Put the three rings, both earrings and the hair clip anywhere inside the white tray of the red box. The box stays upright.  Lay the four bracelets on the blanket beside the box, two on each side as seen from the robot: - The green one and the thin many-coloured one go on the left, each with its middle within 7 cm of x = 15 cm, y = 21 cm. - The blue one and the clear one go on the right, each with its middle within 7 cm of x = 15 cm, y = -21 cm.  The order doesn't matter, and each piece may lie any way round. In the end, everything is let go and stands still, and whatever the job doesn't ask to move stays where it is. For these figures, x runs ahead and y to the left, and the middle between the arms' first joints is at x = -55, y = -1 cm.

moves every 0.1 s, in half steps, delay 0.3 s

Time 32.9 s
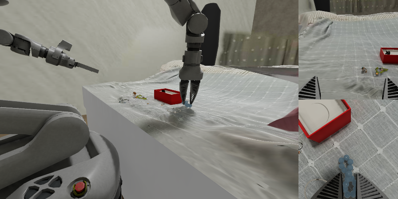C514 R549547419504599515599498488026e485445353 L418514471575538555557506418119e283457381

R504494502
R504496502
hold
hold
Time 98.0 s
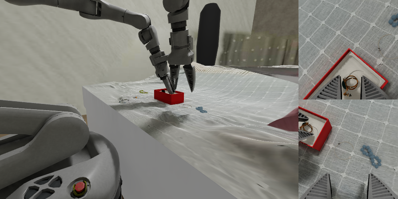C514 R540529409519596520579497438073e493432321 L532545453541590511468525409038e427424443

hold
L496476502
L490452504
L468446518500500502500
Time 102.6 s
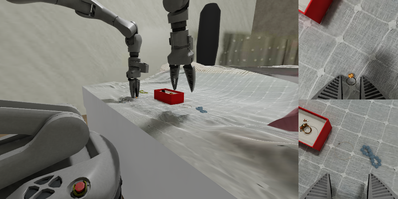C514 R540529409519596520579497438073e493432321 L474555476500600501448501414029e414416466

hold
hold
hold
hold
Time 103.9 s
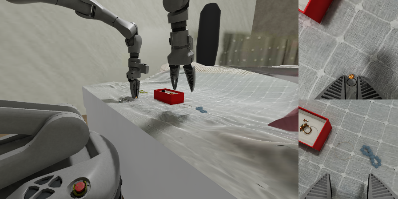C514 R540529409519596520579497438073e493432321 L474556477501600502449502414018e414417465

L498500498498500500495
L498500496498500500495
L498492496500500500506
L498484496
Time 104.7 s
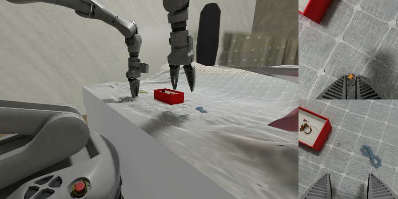C514 R540529409519596520579497438073e493432321 L474554477501600502448502415017e414415466

L498496496
L498496496
L498496496
L498496496
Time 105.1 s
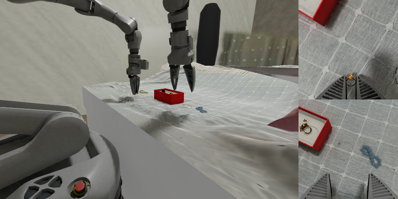C514 R540529409519596520579497438073e493432321 L474550477501600502448502415017e413413466

L498498498
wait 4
L528482496500500498500
L556464493500500496500
L582450493506500486500
L594446493510502478500
L582454495508500478500
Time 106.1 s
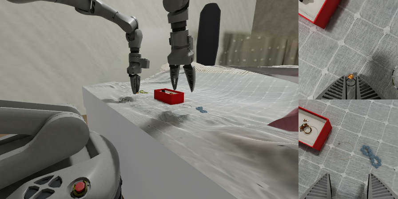C514 R540529409519596520579497438073e493432321 L479547475502600501449501414017e414411464

L570464495506500482500
L562468497506500484500
L568472495506500484500
L572476495506500484500
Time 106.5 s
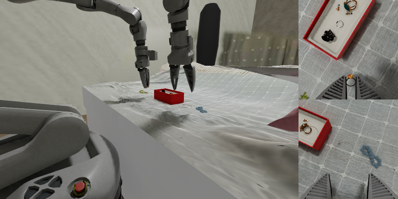C514 R540529409519596520579497438073e493432321 L496537474516599506450513414017e416409461

L572478491506500484500
L572492489506500482500e512524492
L574506491506502482500e514534490
L564520499506500486500
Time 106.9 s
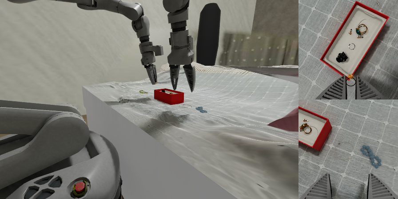C514 R540529409519596520579497438073e493432321 L509532473527596510452522415017e417409459

L554538495506500486500
L544558495506502488500
L530560496504502492500
L518550498
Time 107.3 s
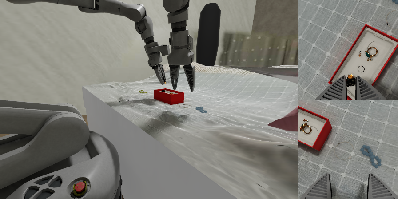C514 R540529409519596520579497438073e493432321 L523534471538592513455530416017e420415456

L508544502
L506526504502500498514
L504510502502500498512
L506500504502500498507
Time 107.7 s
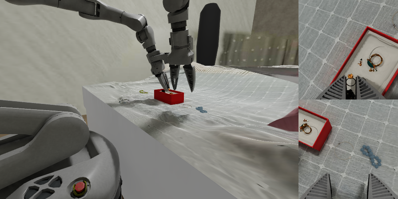C514 R540529409519596520579497438073e493432321 L526545470540590514456532416017e422422454

L504500502
hold
L504500502
L494476500
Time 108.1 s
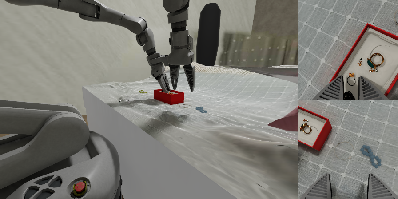C514 R540529409519596520579497438073e493432321 L527546470541590514456533416027e422423454

L482454496
L454458493498496504500
L436474491498492508500e461484554
L430484489498492510500e461492552
L418506491496490514500
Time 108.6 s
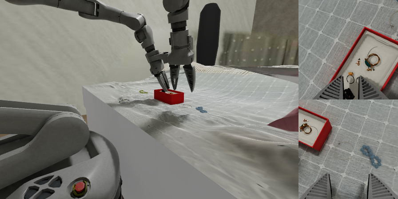C514 R540529409519596520579497438073e493432321 L523540468541590514457532416028e419420459

L420512485492486514500
L422514485494486514500
L450512493496492510500
L452514491496492510500e496488504
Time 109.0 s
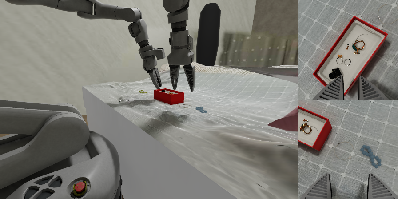C514 R540529409519596520579497438073e493432321 L509538464533593513461526412028e413418466

L436516483494488512500e494486506
L440506487494488512500
L462504496496492508500
L456512491496492508540
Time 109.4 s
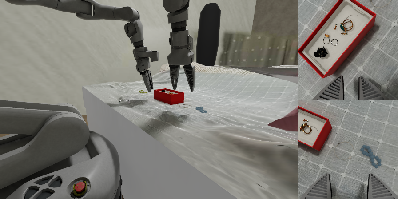C514 R540529409519596520579497438073e493432321 L497541460524596511466519408028e411418469

L438520483494488512540
L426524483494488514532e494488504
L454514491496494510514e500476496
L474500494496492504506
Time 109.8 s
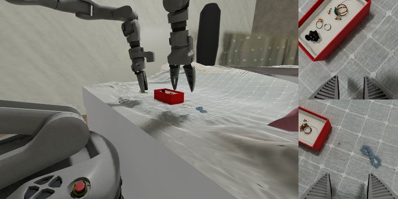C514 R540529409519596520579497438073e493432321 L487543458517598509472513405064e410417471

L452512481494488510500
L438522485494488512500
L458516490496492508500
L466512494498494506500e498486500
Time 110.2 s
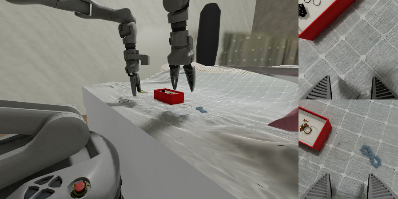C514 R540529409519596520579497438073e493432321 L476546455509599506478508403077e408416472

L466512490498496504500e498484498
L480502488496496502500
L480504492
L480506496498496502500
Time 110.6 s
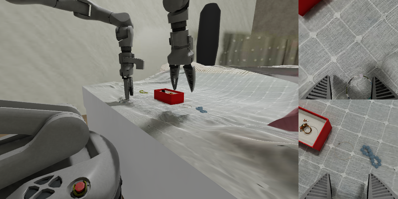C514 R540529409519596520579497438073e493432321 L468550453503600504482504402077e407416473

L482506496
L488504498e502490496
L488504496500498502500e506488492
L496496490
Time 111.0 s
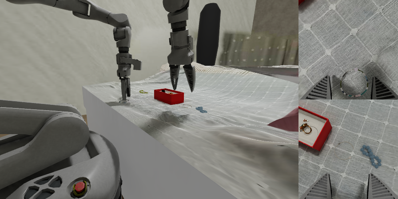C514 R540529409519596520579497438073e493432321 L464551451502600502485503401077e406415474

L492500492498500502500
L490502496
L490502498
L492502498
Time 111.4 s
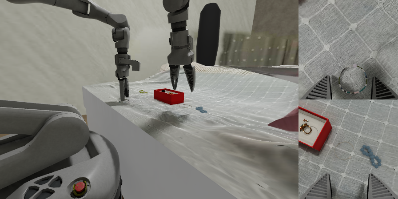C514 R540529409519596520579497438073e493432321 L462552451501600502485502401077e406414473

L494502498
L496502498
L496502498
hold
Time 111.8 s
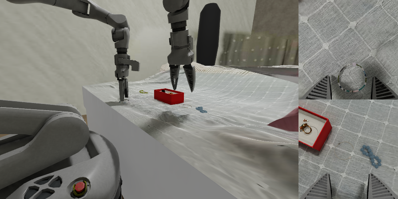C514 R540529409519596520579497438073e493432321 L461552451501600502485502401077e406414474

hold
L496508496500498502500
L494516496
L500516500
L502514504
L506510506
L506506504
L506504502
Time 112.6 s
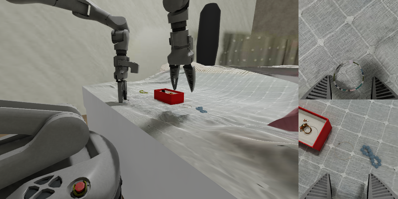C514 R540529409519596520579497438073e493432321 L460555449499600501486501401077e406416473

L504504504
L504502504500500498495
L504500504500500498495
L504500504502500498495
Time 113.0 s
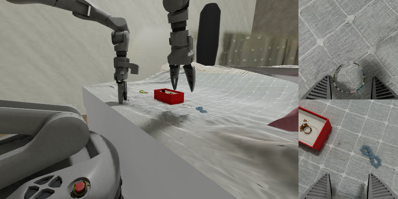C514 R540529409519596520579497438073e493432321 L460556449499600501486501401077e407416473

L506500502502500498495
L504500502500500500495
L502500502500500500495
L500500502500502500495
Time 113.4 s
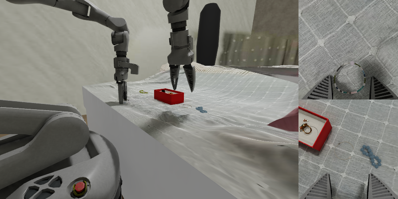C514 R540529409519596520579497438073e493432321 L460556450500600501487501401069e406416474

L500500500500500500495
L498500498500500500495
L498500498500500500495
L500500500500500500495
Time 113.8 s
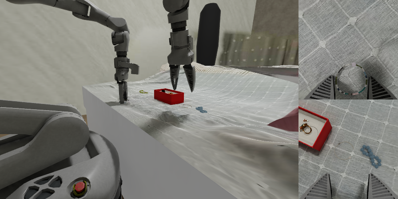C514 R540529409519596520579497438073e493432321 L461556450500600502486502401061e407416474

L500500500500500500495
L500500500500500500495
L500500500500500500495
L500492500500500500508
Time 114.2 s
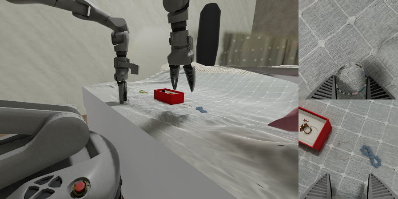C514 R540529409519596520579497438073e493432321 L460556450500600502486502401057e406416474

L500484500
L500468502
L500458502
L502470504
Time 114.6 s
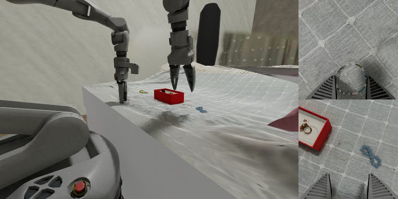C514 R540529409519596520579497438073e493432321 L460555450500600501486501401057e406415474

L502488504e502486494
Le504490494
L504496494
L502498494
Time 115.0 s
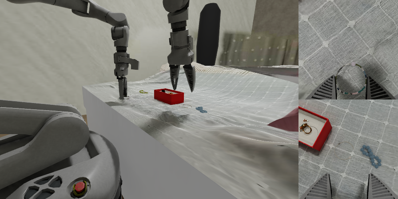C514 R540529409519596520579497438073e493432321 L460550451500600502486502401057e405412474

L500498496
hold
hold
hold
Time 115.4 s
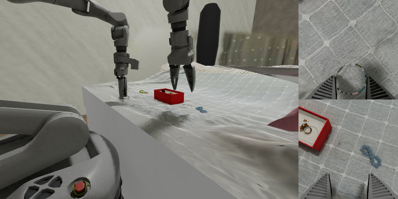C514 R540529409519596520579497438073e493432321 L460549450500600502486502401057e406411473

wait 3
L518498524
L537496546502500496500
L531498548
L529500546504500496500
L537500558506500494500
L541500562506500492500
L526500540504500496500
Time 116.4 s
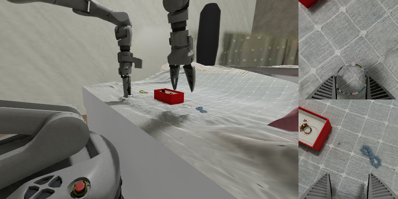C514 R540529409519596520579497438073e493432321 L468549458503600503486503401057e407412472

L526500540504498496500e508496490
L537500554506500492500e510498490
L551496565508500490500
L531498544504500494500
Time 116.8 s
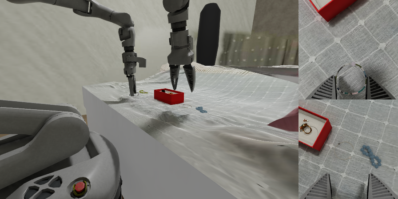C514 R540529409519596520579497438073e493432321 L474549467507600505487506401057e408412471

L530502542504500494500
L539504556506500492500
L545504563506500490500
L528504540504500494500
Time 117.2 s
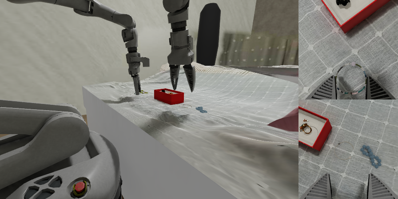C514 R540529409519596520579497438073e493432321 L482548477513599508487510401057e410413470

L528508542504498496500
L537512554506500494500
L543514559506500492500
L533522544
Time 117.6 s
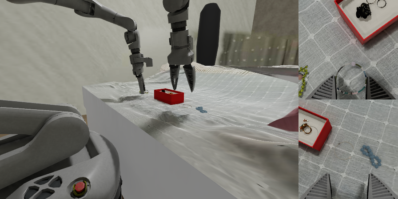C514 R540529409519596520579497438073e493432321 L489549486518598511488513402057e412416467

L524528534
L510520518502500502514
L502510506502500502514
L498504506502500500508
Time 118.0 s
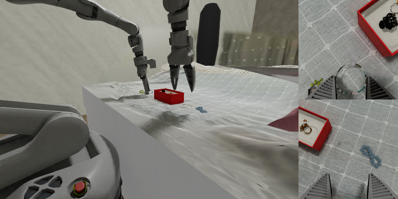C514 R540529409519596520579497438073e493432321 L497553495521597513488515402057e417420463

L496502508
L498500508
L500498508
L494476506
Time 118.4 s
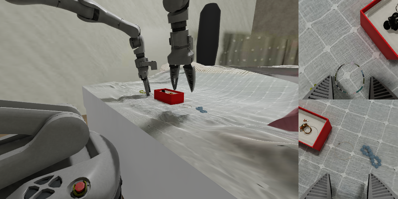C514 R540529409519596520579497438073e493432321 L497554495521597513488515402069e418423460

L488454506
L472438502494488496500
L458434502490478492500
L440442509490472492500e401466589
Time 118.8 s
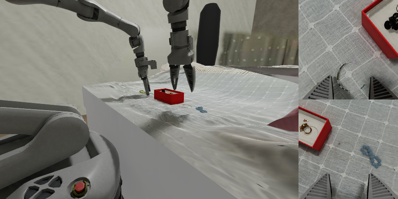C514 R540529409519596520579497438073e493432321 L496550496521597514488516402069e414419465

L434448507488468492500e393482583
L424460507486468494500
L432456507488470492500
L466468508494482492500
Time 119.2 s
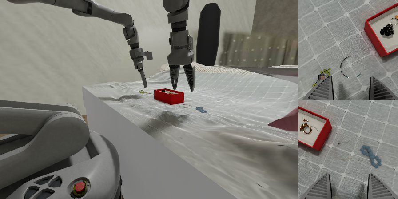C514 R540529409519596520579497438073e493432321 L488537495526596510507509401069e400411477

L490488508498494496500
hold
L500498496
L500498496
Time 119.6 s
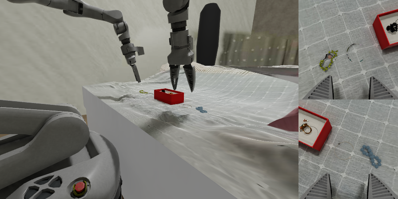C514 R540529409519596520579497438073e493432321 L480532496528596509520503402069e386410485

L500498496
hold
hold
hold
hold
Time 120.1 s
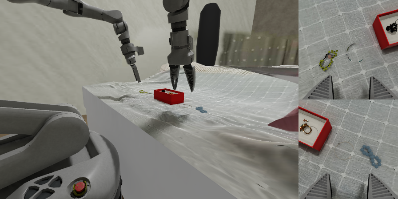C514 R540529409519596520579497438073e493432321 L480532495528596508520503402069e386410485

hold
hold
hold
hold
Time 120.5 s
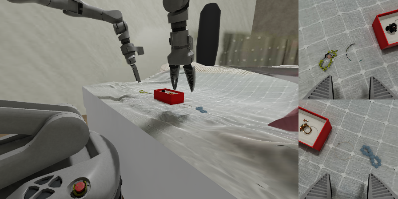C514 R540529409519596520579497438073e493432321 L480532495528596508520503402069e386409485

hold
hold
hold
hold
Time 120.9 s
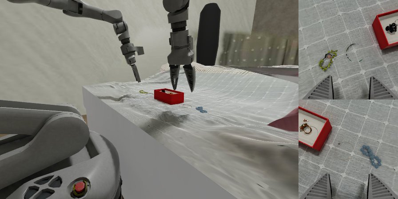C514 R540529409519596520579497438073e493432321 L480532495528596508520503402069e386409485

hold
hold
hold
hold
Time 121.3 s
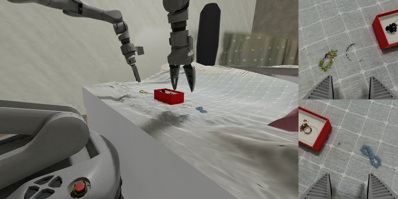C514 R540529409519596520579497438073e493432321 L480532495528596508520503402069e386409485

done
